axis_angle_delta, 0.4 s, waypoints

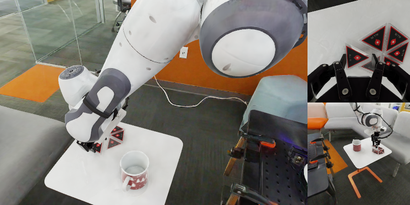R 684 14 19, -2 -14 -99, -10 -99 14, 61. Camera 312 412 632, 29 -73 -61, -91 -40 5

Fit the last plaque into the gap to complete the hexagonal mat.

position: 0.0 -0.7 0.0; rotation: -0.09 -0.67 -0.74 0.4; gripper: 2.1
